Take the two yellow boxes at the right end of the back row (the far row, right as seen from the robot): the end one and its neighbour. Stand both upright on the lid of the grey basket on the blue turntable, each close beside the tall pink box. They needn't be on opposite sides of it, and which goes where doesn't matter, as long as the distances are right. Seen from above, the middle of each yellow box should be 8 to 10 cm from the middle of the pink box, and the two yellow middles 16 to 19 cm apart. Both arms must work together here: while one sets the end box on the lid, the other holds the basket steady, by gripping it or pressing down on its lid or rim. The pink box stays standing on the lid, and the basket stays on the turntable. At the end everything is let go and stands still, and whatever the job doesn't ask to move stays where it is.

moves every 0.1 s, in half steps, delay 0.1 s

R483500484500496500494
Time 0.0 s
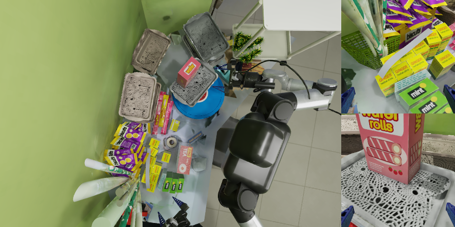C587 R561813318404526512513501599104e678753287 L494783147442559555570502572103e600742107

R467502471500492500494
R437500443501486504490
R417504425501482506493
R405502413500478508490
R403502412500476508493
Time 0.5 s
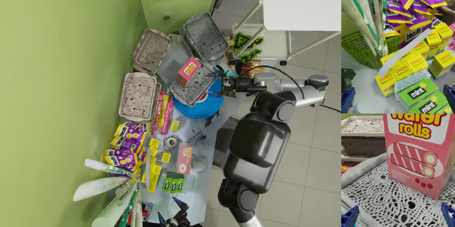C587 R545815304403523501501501600090e671763296 L494783147442559555570502572103e600742107

R405504411499476504491
R407506409500476500494
R410506406501476492490
R410506404503476486493
R413502400505474483490
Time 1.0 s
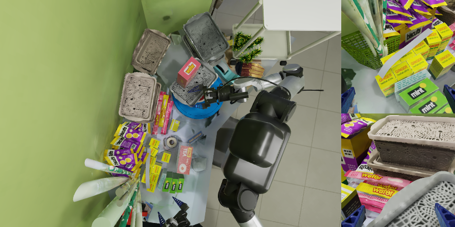C587 R522817281406528481481502598076e648778314 L494783147442559555570502572103e600742107

R415502400508472481493
R419502401510470478493
R423504404511468474500
R428502405516464470500
R430502409522462470500
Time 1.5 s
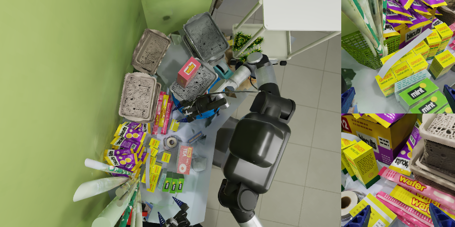C587 R503820256424552461455503589066e603779325 L494783147442559555570502572103e600742107

R433500412526458468500
R439502415529454467500
R439502425532452471500
R440502432531450477500
R439508448521454486500
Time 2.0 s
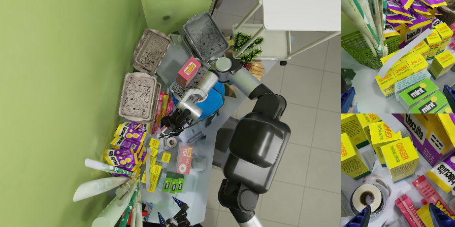C587 R491821235460578452424500565066e564766314 L494783147442559555570502572103e600742107

R436514461512458492500
R448532482505472497500
R459540490500486500500
R478538500
R490528500
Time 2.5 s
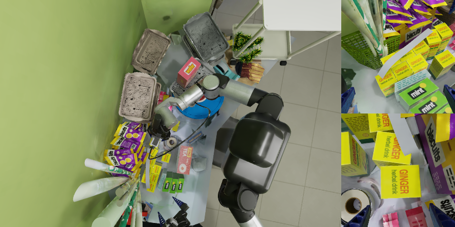C587 R479829227478583449408500539066e549762293 L494783147442559555570502572103e600742107

R496514501
R500506500
hold
hold
R497516493500498500500
R497532483
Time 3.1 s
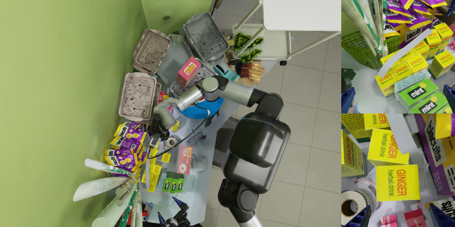C587 R478831226478583449408500539066e549763290 L494783147442559555570502572103e600742107

R497542483
R496544489
R497538493
R499532496
R498518498500498500480
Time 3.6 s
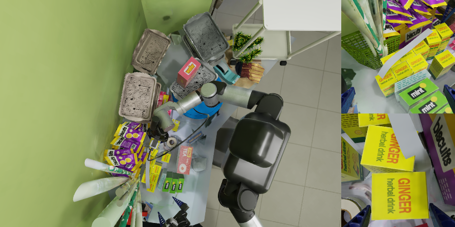C587 R477840223478583448408500538066e549766285 L494783147442559555570502572103e600742107

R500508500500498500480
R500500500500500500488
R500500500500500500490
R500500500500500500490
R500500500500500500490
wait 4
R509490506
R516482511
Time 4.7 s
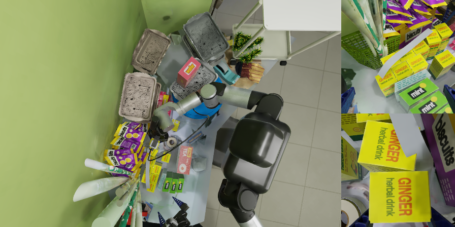C587 R478841223479583448407500538056e549766286 L494783147442559555570502572103e599742107

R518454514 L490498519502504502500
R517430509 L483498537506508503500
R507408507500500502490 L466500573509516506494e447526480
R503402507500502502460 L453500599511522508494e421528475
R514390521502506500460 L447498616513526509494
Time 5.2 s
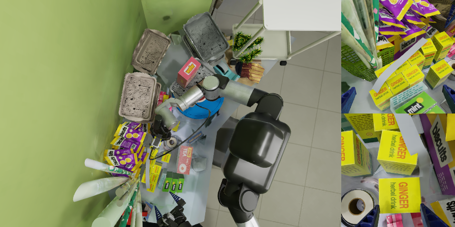C587 R481824227479583449408501539034e550762294 L487783160445554564577501564098e592744105

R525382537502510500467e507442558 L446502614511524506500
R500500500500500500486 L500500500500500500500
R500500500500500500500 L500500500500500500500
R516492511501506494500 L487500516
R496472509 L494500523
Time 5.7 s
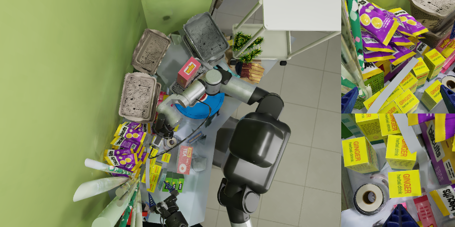C587 R483812231477584450410501544000e550757299 L481783173450550571582501557095e581746102

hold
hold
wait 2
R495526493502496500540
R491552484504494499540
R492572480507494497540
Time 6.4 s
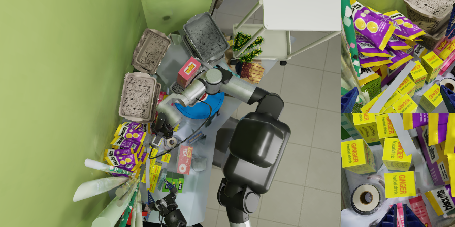C587 R483817229478584451409501541029e550757298 L481783173450550571582501557095e579746101

R489578482507492497540
R492564486507494497530
R496546491504498499515
R497522495
R500508500
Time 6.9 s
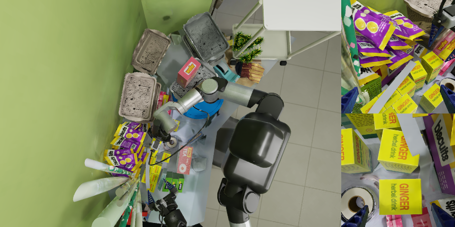C587 R481829225481587454407500537071e548761289 L481783173450550571582501557095e579746101

hold
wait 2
R500516502
R500534502
R504544501
R504544501
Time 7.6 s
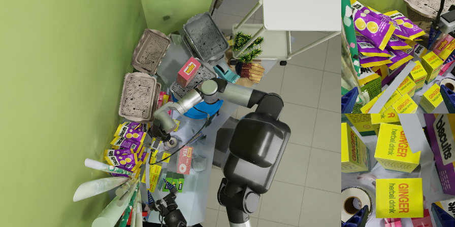C587 R481835225481587454407499537072e548763288 L481783173450550571582501557095e579746101

R502538500
R502532500
R500518500500500498474
R502506500500500498474
R500500500500502500484
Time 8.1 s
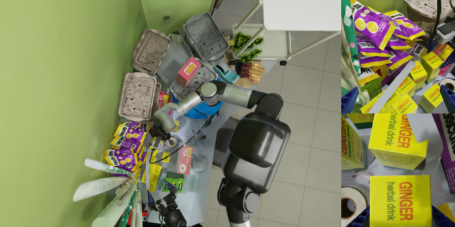C587 R481842225482587454407500537059e549766286 L481783173450550571582501557095e579746101

R500498498500500500490
R500498500500500500490
R500500500500500500490
hold
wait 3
R497468504 L500500500500500500477
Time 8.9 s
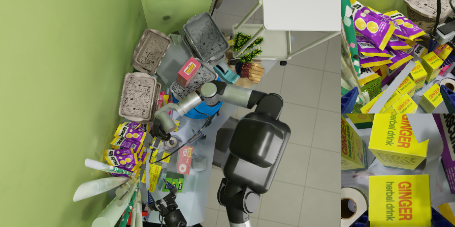C587 R481841225481587454407500537056e549765287 L481783173450550571582501557095e579746101

R493438505 L500500500500500500477
R491402506 L500500500500500500488
R499386506
R513378519500506502490
R527378532502510500490
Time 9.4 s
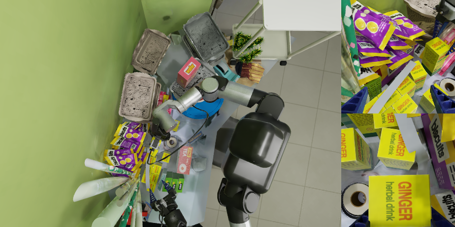C587 R481822228481587454408501539056e548757292 L481783173450550571582501557073e577746101

R540386546504514501490 L485498524502504500500
R544390549504518503490 L470496549504508501500
R551394552502522502490 L456498581504516501500
R553392551502524500490 L448502602504522501500
R555392551500526502490e531460549 L447506608502522500500
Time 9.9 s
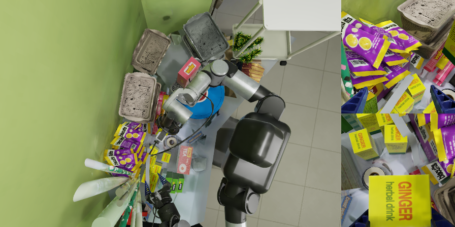C587 R494792242474589462418501558056e554743310 L473782188457547577588499548073e561742103

R554392547499528504490e532458545 L448508604500520500500
R559396542497530506490 L460508584496516499500
R562394538497532507490 L468506561494510499500e424480536
R572398538497536507490 L474506550496508499500e443504530
R578406539499538508490 L479502549496508499500
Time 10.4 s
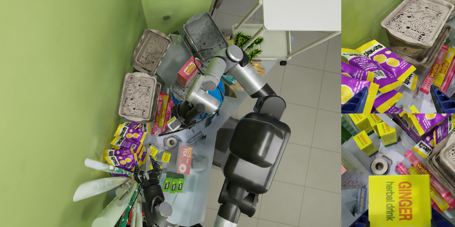C587 R509768253462587468438502578056e563732321 L464784207467548581593499538073e537735110

R586418543498538510490e574422540 L477504557492506499500
R591424546498538510490e590418540 L475504567489506496500
R596436553500538508490 L482502574481500492500
R597446557500538508490 L482500574473494491500
R598456565500538508490 L496498562466486487500
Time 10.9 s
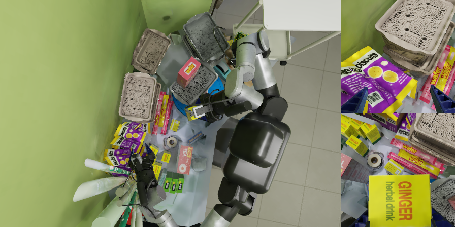C587 R535748266448584485474502596056e587714330 L458787225472563573593498537073e520739125

R597462569503538507490e628460520 L506498546460476484500
R591476580503540505490e644474515 L517498530457468480500
R585488589501542504490 L525500519458462476500
R570510601500542500490 L528502505461456472500
R552528610500540498490 L531502498465452471500
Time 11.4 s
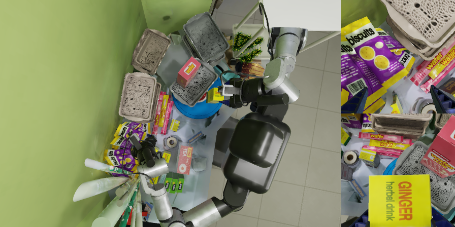C587 R556744285444583503506500600056e617709333 L462788231471588538578498563073e506736146

R528550611499536494490 L532508490471448470500e481490590
R509564612498534491490 L533512486477446471500e490494575
R492580604498528491490 L532520482483442472500
R482586594498524491490 L530522479488440475500
R474594583496520491490 L527530477494436480500
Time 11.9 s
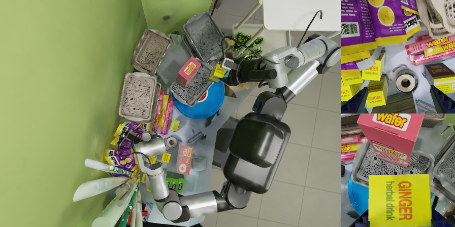C587 R558760315451585519536500593056e648710323 L472793227488599505531499595073e502734165

R469596576496516491490e477484506 L525536478496434487500e501496492
R473592556495512493490e470486510 L521546477498436498500e502496478
R477586545497510495490 L510548478498436510500
R478582532498508498490 L510556480495438517500
R479580525498506498490 L506560481490440520500
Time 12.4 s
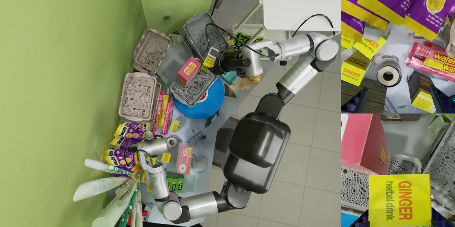C587 R550782330456587523545500589056e642709326 L476804222485599496468499595073e502736166

R485564513 L503564482485444524500
R493546507500502500490 L503566482483446527500
R495528503 L503570476474448528500e499520567
R498524498 L501572474470450527500e504522586
R496518499 L495564471471458523500
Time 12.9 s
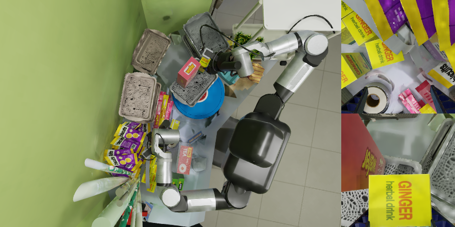C587 R547793332456587523547500588056e637711330 L477821218470590467426499567073e502742175

R498518500 L496558467474466519500
R498510500 L500542469484478511500
R500504500 L504530476491490502500e503498517
L499512485e500486508
L495500495
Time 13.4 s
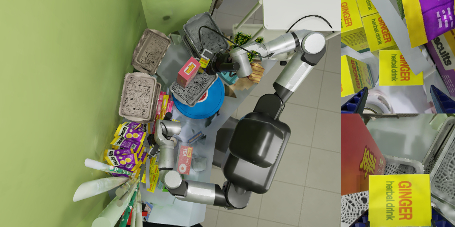C587 R547795332456587523547500588056e635711331 L477831212469582451415500553073e503747186

hold
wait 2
L497514493500502500500
L494530489
L492538480
L490538480
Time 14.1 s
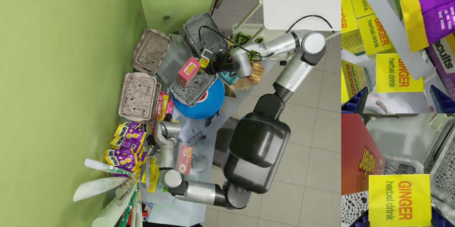C587 R547795332456587523547500588056e635711331 L476834211468582452416499554073e503747186

L493532484e500502500
L494526487e500498502
L493510493500502502473
L498504498500502500473
L502502498500500500485
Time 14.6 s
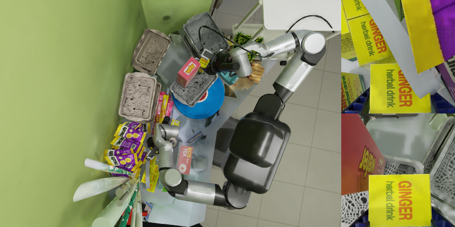C587 R547795332456587523547500588056e635711331 L474840208468581452416499555056e503749186

L500500498500500500491
L500500498500500500491
L500502500500500500491
L500502500
L502500498
L502500498
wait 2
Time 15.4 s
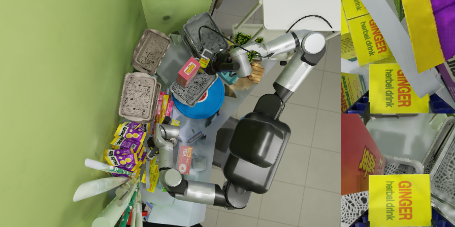C587 R547795332456587523547500588056e635711331 L474840208468581452416499555056e503748186

hold
L514484513
L525468527
L521440530
L512420521500504500490
L504410523500514500490
L506410532502522500490
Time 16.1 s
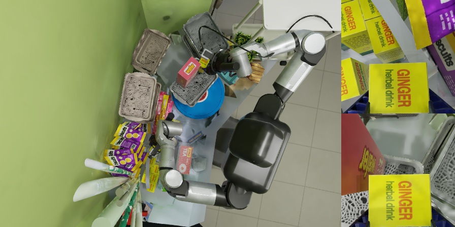C587 R547795332456587523547500588056e635711331 L478825213467581452418500558056e504740188

L517416560502544500490e510424514
L526420586502562500490e518420526
L536428600502570502490
L542438602502570502490
L551442605502570500490
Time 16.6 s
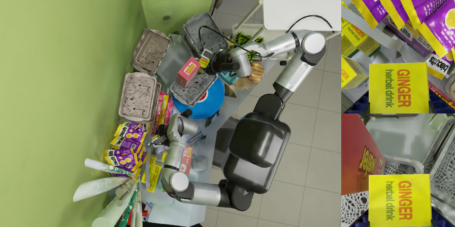C587 R547795332456587523547500588056e635711331 L485806233448582476458500591056e507725192

L557444607500568500490
L563448606502568500490
L568452604502564500490
L570458603502564498490
L574464606502566498490e508510524
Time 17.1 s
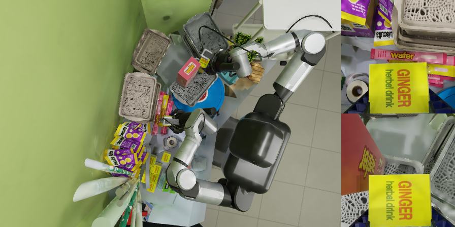C587 R547795332456587523547500588056e635711331 L501794259444582510518500598056e511718198

L572476603502566500490e501528525
L576492604500568498490
L570502601502562498490
L563506595504556499490
L551510575502540500490e505542529
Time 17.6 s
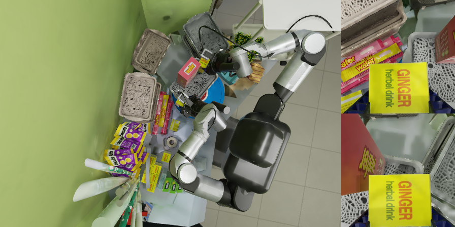C587 R547795332456587523547500588056e635711331 L517792283457582538566499575056e513722204

L538508556502524500490e507540530
L526508533502512498490
L512500523502506500490
L506500511
L503500505
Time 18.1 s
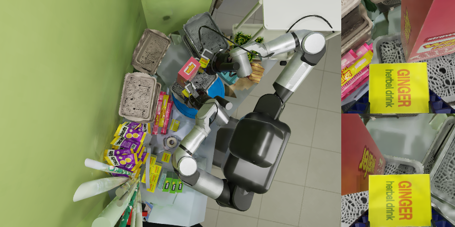C587 R547795332456587523547500588056e635711331 L524794294464582546578499563056e515728209

hold
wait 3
L499506506
L498516510502502500490
L497524507
L497526504
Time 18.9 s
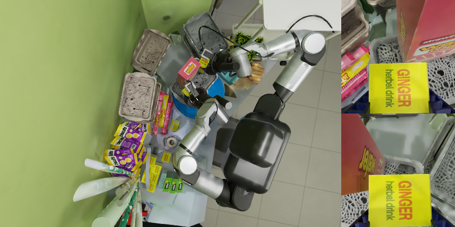C587 R547795332456587523547500588056e635711331 L524796295465581547579499562056e515729210

L500524502
L500524500
L500516500498500500514
L502508498498500500512
L502502500500500500508
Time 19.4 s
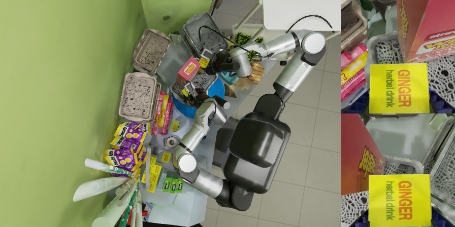C587 R547795332456587523547500588056e635711331 L524801296465581546579499562066e515731211

hold
hold
hold
L516502481493504495500
L529502463488506490500
L538500460486514489500
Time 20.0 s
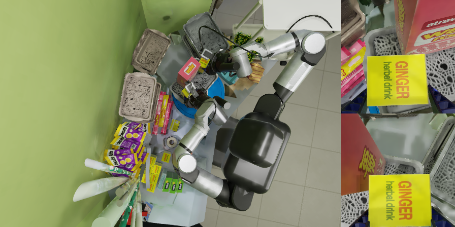C587 R547795332456587523547500588056e635711331 L527801292469584543580499560066e514731210

L546504462487524491500
L551514479489532494460
L556522496491538494460e497526504
L554530518498538498460e502536511
L549536534504538499473
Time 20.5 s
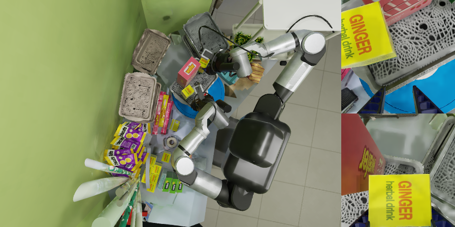C587 R547795332456587523547500588056e635711331 L540805289485589543594499534021e513734208

L534540535516530503485
L518540534528520505500
L512540523528514505500
L505538517526508505500
L497538516524504504500
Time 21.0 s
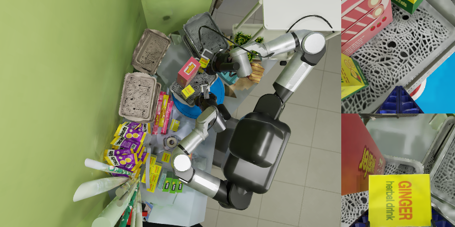C587 R547795332456587523547500588056e635711331 L545814299490576564599500515002e512746206

L493542515522502502500
L488548518520502502500
L484556517516500501500
L486546512506498499500e507556485
L491534506e508538491
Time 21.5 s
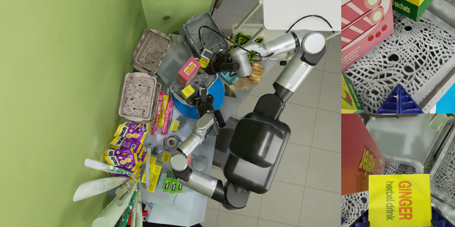C587 R547795332456587523547500588056e635711331 L542825303490565575599500514002e511758202

L495512507
L497502504
hold
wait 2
L498502502
hold
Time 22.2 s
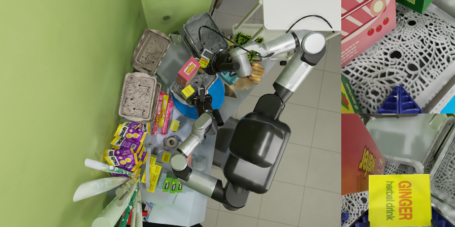C587 R547795332456587523547500588056e635711331 L541827304490565575599499514002e512762201

hold
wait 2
L500504498
L500508498
L500510498
L500510498
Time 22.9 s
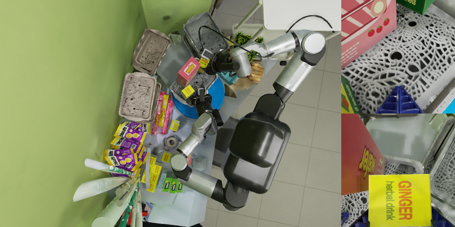C587 R547795332456587523547500588056e635711331 L541827305490564576599499514002e512763201

L501508496
L501508494
L501508494
L501508494
L501508494
L501508494
L499508496
R498510498 L499508496
R495518495500502500490 L501506494
R498524491 L501506494
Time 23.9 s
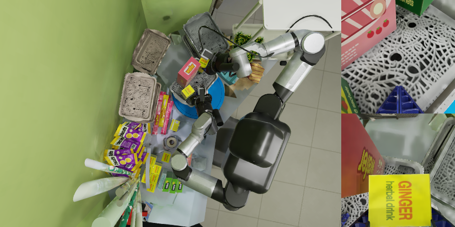C587 R546796332456587524547500588056e635712331 L541827305490564576599499514002e512763201

R499526494 L501506496
R501526496 L499506496
R501524496 L501506496
R501514496500500500514 L501506496
R503506496500500500512 L501506496
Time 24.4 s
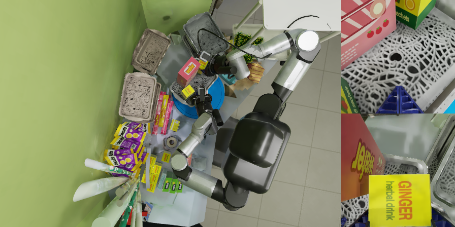C587 R546802332456587524548500588058e632714333 L541827305490564576599499514002e512763201

R502502498500500500508 L501504496
L501504496
L499504496
L499504496
L499504496
L501504496
L501504496
L499504496
L499504496
L499504496
L499504496
L499504496
R500480500 L507484487500506500500
R502460500 L512464478500510500500
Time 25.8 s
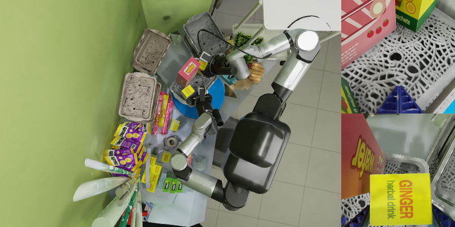C587 R547802331457587523548500588066e633713333 L542827303491565576599499513002e511761200

R500444502500500500500 L517440475502514502500
R502444502 L521430474502516502500
R504434503498500500500 L519432475502516500540e481464472
R510424502497500495500 L518436479502516500540e483472472
R507434503 L515450485502510500529
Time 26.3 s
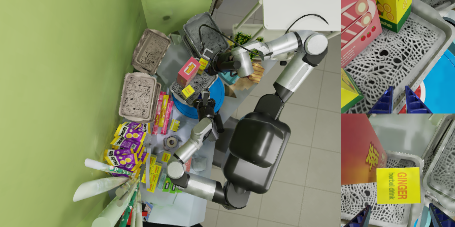C587 R550787331461589521548500588066e637710330 L547812296501565576600499499035e507753195

R504452503 L510462492502506500509
R502478500 L503480496
R498490502 L498488502
R498496500 L500494502
R498496500 L498494502
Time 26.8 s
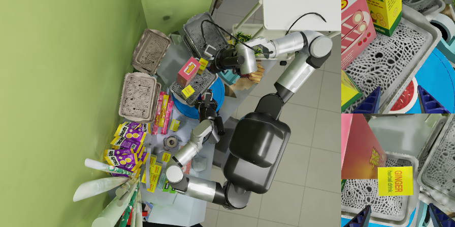C587 R551781331460589522548500588066e639709329 L548808295503565576600499497044e506750193

R498496500 L498494502
R498496500
R498496500
hold
hold
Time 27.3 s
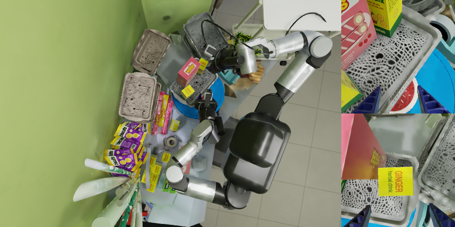C587 R550781331460589522548500588066e639709329 L548808295503565576600499497044e506749193

hold
hold
hold
hold
hold
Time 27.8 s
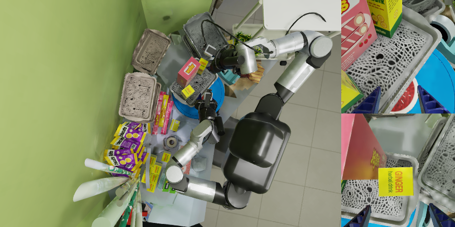C587 R550781331460589522548500588066e639709329 L548808295503565576600499496044e506749193

hold
hold
hold
hold
hold
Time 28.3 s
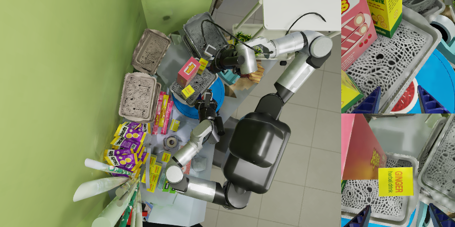C587 R550781331460589522548500588066e639709329 L548807295503565576600499496044e506749193

hold
hold
hold
hold
hold
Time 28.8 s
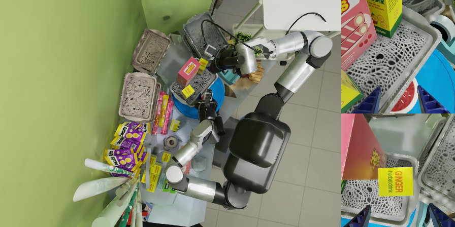C587 R550781331460589522548500588066e639709329 L548807295503565576600499496044e506749193

done
